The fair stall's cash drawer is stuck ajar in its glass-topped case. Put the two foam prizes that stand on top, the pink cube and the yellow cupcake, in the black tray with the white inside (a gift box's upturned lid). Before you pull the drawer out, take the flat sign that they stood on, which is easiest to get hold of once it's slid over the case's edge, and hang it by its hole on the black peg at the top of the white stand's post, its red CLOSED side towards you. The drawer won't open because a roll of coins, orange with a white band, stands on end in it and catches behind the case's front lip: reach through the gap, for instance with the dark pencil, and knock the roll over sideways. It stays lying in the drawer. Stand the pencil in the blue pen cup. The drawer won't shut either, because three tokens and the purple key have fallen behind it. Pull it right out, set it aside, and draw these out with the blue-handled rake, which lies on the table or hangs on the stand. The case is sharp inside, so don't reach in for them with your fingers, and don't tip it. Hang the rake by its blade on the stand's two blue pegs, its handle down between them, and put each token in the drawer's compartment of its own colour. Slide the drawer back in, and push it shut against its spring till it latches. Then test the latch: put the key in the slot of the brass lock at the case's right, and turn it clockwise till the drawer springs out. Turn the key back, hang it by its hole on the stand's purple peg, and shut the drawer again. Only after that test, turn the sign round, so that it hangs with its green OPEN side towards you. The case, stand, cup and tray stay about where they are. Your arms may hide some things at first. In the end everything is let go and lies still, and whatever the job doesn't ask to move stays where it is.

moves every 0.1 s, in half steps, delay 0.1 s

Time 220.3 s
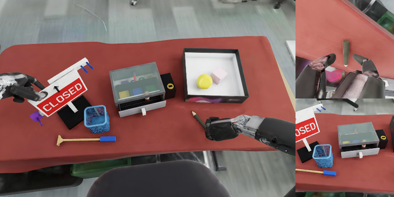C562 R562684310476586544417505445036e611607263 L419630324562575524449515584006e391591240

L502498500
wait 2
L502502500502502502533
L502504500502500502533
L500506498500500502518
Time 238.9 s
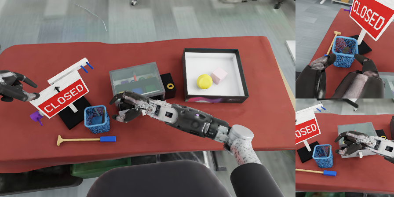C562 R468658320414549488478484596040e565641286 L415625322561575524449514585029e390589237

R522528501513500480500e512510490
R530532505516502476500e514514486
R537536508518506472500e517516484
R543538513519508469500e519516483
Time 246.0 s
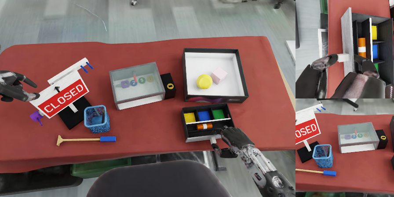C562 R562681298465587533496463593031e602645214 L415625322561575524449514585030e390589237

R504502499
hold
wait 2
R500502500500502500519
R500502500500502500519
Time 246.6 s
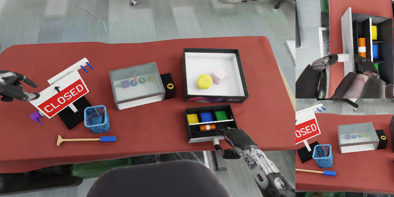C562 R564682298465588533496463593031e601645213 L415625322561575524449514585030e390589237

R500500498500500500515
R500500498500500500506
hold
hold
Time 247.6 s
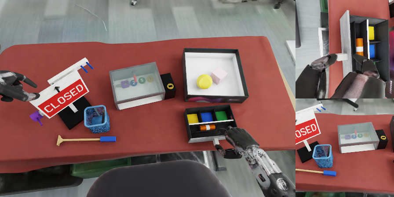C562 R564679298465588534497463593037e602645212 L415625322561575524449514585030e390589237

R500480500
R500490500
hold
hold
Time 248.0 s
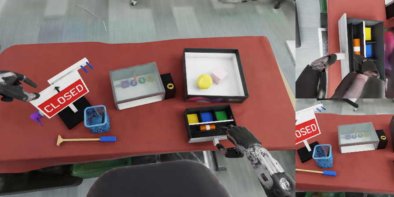C562 R564676298465588534497463593037e603644213 L415625322561575524449514585030e390589237

hold
R491496505502496500500e501502506
R467480517510482502500e504506525
R433458530522464501500e508510552
R407438538530452501500e511510576
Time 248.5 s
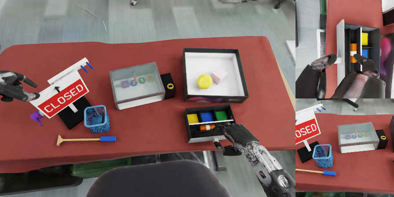C562 R559673300462586535488458590037e603645217 L415625322561575524449514585030e390589237

R394424534536442500500e510506593
R389416523541436498500e509498601
R393416512541434494500e506488604
R405420500542438490500e503480602
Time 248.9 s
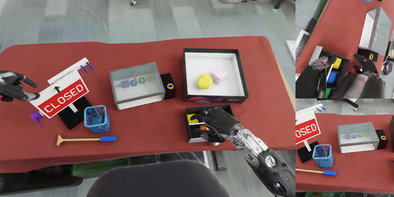C562 R537657306447576536454438563037e605645235 L415625322561575524449514585030e390589237

R421430490538444488500e500474589
R438444484532452489500e499472575
R457460487524464490500e498474554
R477478492515480492500e499482532
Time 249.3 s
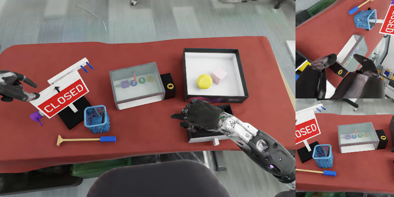C562 R522644304439572533432431524038e605640252 L415625322561575524449514585030e390589237

R490492497507492497500e500492512
R496498497
hold
hold
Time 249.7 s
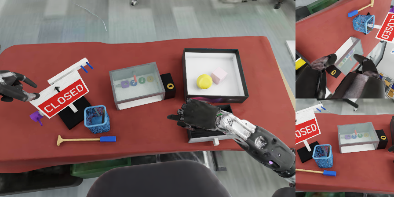C562 R520642303439572533429432517038e605639256 L415625322561575524449514585030e390589237

hold
R496502501e497502504
R484506510505496505500e490508513
R466514521511492508500e478514525
R447522526515488508500e466518539
R427528527519482509500e454520550
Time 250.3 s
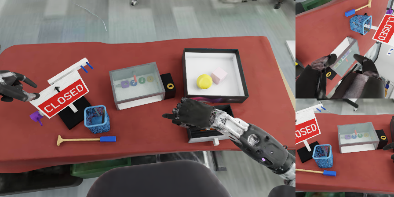C562 R515644306435568534431428509038e601640259 L415625322561575524449514585030e390589237

R410534523525474506500e442518560
R397542511530466503500e433512567
R385548497533458499500e424504571
R381554484537450494500e414494574
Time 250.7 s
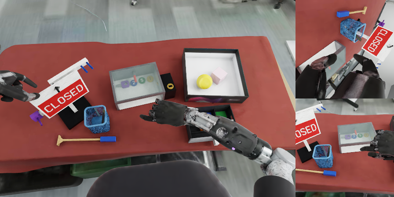C562 R495652309425558532435427480038e589643272 L415625322561575524449514585030e390589237

R385560470542444488500e408484571
R397568462543440482500e403474564
R415572463546436477500e402466558
R436572470547436471500e404458548
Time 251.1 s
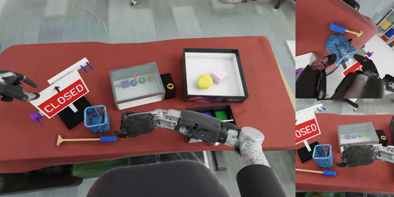C562 R473665303420558515449446433038e570639286 L415625322561575524449514585030e390589237

R456566481546440467500e409454539
R475558494544444466500e417454528
R487548508539452468500e428458519
R496536516533464471500e442464511
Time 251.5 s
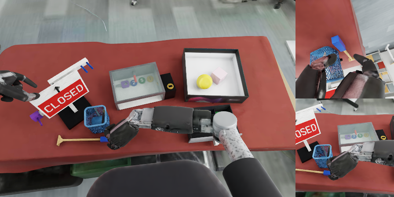C562 R465679299431573503477483404038e552631293 L415625322561575524449514585030e390589237

R500522516526474478500e457472505
R500510512516486488500e475484502
R499504506505496495500e490494500
hold
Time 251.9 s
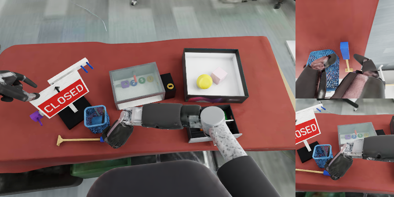C562 R464683302441581505492500400038e544626295 L415625322561575524449514585030e390589237

hold
hold
hold
R498512500e494506497
R496534499e487518492
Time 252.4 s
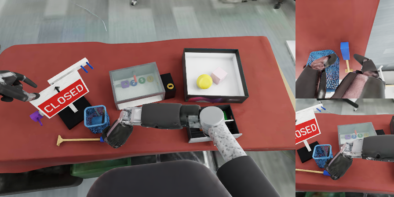C562 R464683302442581505492500400038e543626294 L415625322561575524449514585030e390589237

R496540497e485520490
R498522498e493512495
R500506498
hold
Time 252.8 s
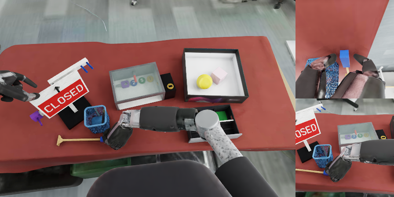C562 R464689302442581505492500400038e541628293 L415625322561575524449514585030e390589237

hold
hold
R498500500500500502460
R498500500500500502460
R500500500500500500487
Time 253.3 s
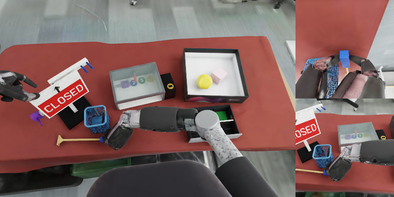C562 R464689301441581504492500400017e542629293 L415625322561575524449514585030e390589237

R500500500500500500487
R500500500500500500487
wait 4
R498498498502500502490e502502500
R498498488507500505490e512506500
R496494475513502510490e523514497
R491484466516502517490e533520497
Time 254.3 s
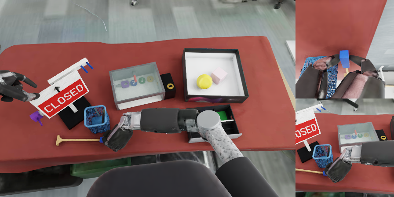C562 R463688300439579508492504400018e544630293 L415625322561575524449514585030e390589237

R490470462519504523490e539522494
R490454460524508530490e546524493
R492438462525510534490e548524489
R497426467523512536490e547522487
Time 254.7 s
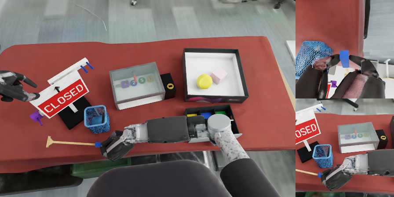C562 R461681293427563524485519403018e552634292 L415625322561575524449514585030e390589237

R502420476521516536490e545520487
R507422481519516533490e538516488
R510436487514512526490e530512490
R507460493508506515490e517508493
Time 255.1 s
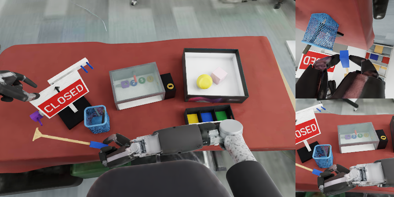C562 R461665288417539541468528409018e559638289 L415625322561575524449514585030e390589237

R503486496503502507490e507504497
hold
hold
hold
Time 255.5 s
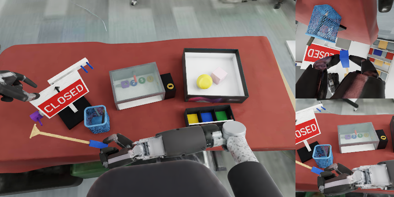C562 R462661288416534543465529411018e562639288 L415625322561575524449514585030e390589237

hold
R508500501496504501490e507502497
R526502504485516504490e526510490
R551506508474530508490e550518477
R576512508464540509490e570522464
R594520504457548505490e584522452
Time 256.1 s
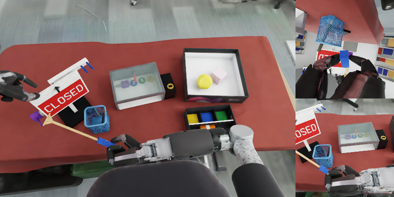C562 R470662289423537552450515415018e569641285 L415625322561575524449514585030e390589237

R609524499453556503490e590516441
R619526488452558497490e591508435
R619526476455554491490e585500432
R610524466459548488490e575492435
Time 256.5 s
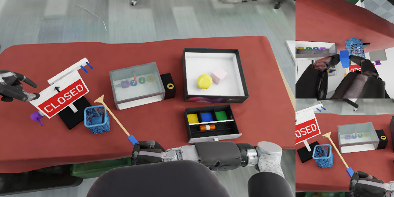C562 R494668288448558563419490442018e587644273 L415625322561575524449514585030e390589237

R595520462464540486490e561486443
R572512467472530488490e545484456
R544506478483516491490e526490474
R515502492494506497490e510496489
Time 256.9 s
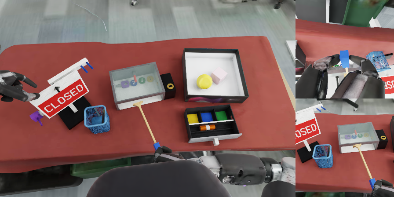C562 R511672281470576558406488468018e599642263 L415625322561575524449514585030e390589237

hold
hold
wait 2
R515516519495508491490e501500496
R549548550486526476490e501504492
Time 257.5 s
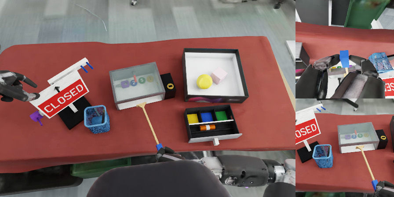C562 R513672281473578557405489470018e600641261 L415625322561575524449514585030e390589237

R558554557484530473490e502506488
R532528529492514487490e501502494
R507506507
hold
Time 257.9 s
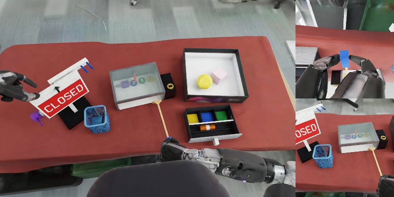C562 R521680288491584553401500484018e600642260 L415625322561575524449514585030e390589237

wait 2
R498502514e495502503
R491506545504500499490e484508514
R483508582508500499490e470516526
R477506610506500501490e456518536
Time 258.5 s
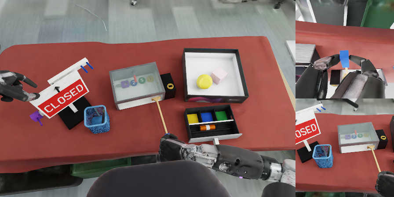C562 R520681295492584554401501484018e597643263 L415625322561575524449514585030e390589237

R476502620e447518542
R474498615e445514544
R477494600497502504490e445510540
R480494576495500505490e455506530
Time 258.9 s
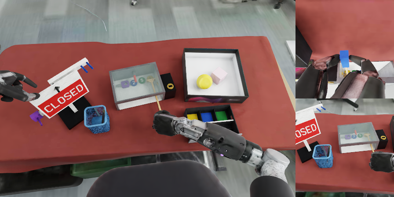C562 R515681318491583555401500483018e587647270 L415625322561575524449514585030e390589237

R487496545e471502520
R495498517e489500508
R499498504
hold
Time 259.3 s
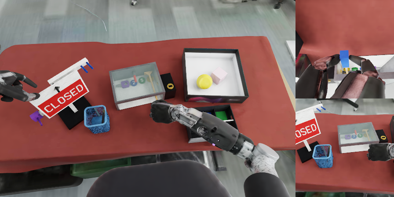C562 R512681326489584554401498483018e582647274 L415625322561575524449514585030e390589237

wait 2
R500508502
R500516500
R500522498
R500524498
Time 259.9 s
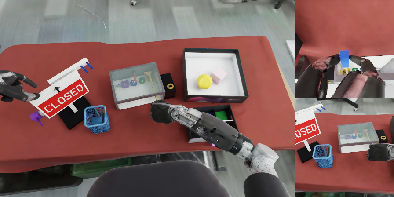C562 R512682326489583554401498483018e582647274 L415625322561575524449514585030e390589237

R502516488e510492502
R506508477e516490498
R508500473
R507502471
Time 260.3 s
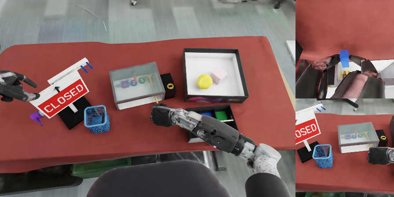C562 R513684324489584554401498483018e584647273 L415625322561575524449514585030e390589237

R507502471
R507502471
R507502471
R507502471
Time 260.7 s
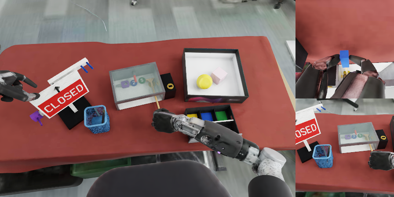C562 R514684318489583554401498483018e587647270 L415625322561575524449514585030e390589237

R509502471
R509502471
R507502471
R507502471
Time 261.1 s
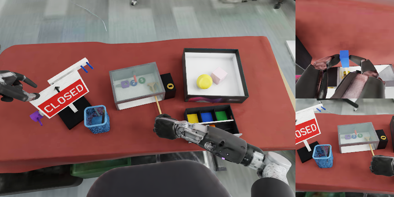C562 R516684312489584554401498483018e590647267 L415625322561575524449514585030e390589237

R509502471
R509502471
R507502471
R507502471
